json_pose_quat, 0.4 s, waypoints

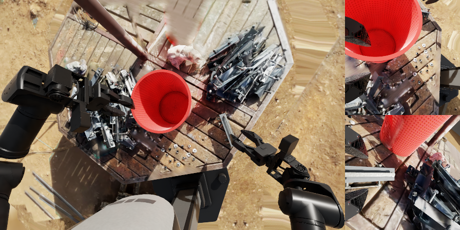R 178 -359 85, 66 46 -59, 9 -83 -55, 59. L 369 36 283, -30 -24 -92, -17 97 -19, 51. Camera 242 -267 850, 11 22 -97, -22 -94 -25
{"right": {"position": [0.178, -0.359, 0.085], "rotation": [0.285, -0.889, 0.064, -0.353], "gripper": 0.059}, "left": {"position": [0.369, 0.036, 0.283], "rotation": [0.163, 0.068, -0.978, 0.111], "gripper": 0.051}}

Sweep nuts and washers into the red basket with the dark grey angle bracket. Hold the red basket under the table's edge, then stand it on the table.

{"right": {"position": [0.198, -0.330, 0.042], "rotation": [0.287, -0.887, 0.069, -0.354], "gripper": 0.058}, "left": {"position": [0.346, 0.018, 0.215], "rotation": [0.165, 0.067, -0.978, 0.109], "gripper": 0.050}}
